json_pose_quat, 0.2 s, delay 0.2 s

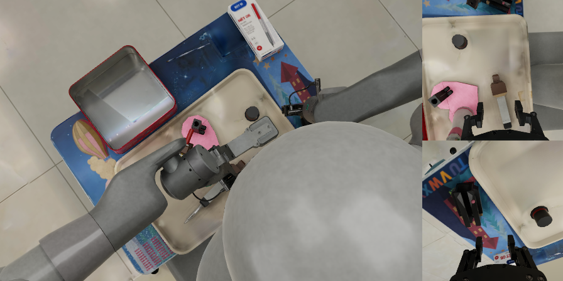R 202 -239 78, 25 -7 -97, 48 88 6, 38. L 184 -30 141, -4 -34 -94, -100 1 4, 48. Camera 107 74 1241, 13 -9 -99, -59 -81 0
{"right": {"position": [0.202, -0.239, 0.078], "rotation": [0.131, 0.250, 0.959, 0.000], "gripper": 0.038}, "left": {"position": [0.184, -0.030, 0.141], "rotation": [0.138, 0.694, -0.698, 0.108], "gripper": 0.048}}

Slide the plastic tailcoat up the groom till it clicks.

{"right": {"position": [0.188, -0.269, 0.061], "rotation": [0.128, 0.219, 0.967, -0.032], "gripper": 0.039}, "left": {"position": [0.178, -0.033, 0.093], "rotation": [0.109, 0.731, -0.665, 0.103]}}
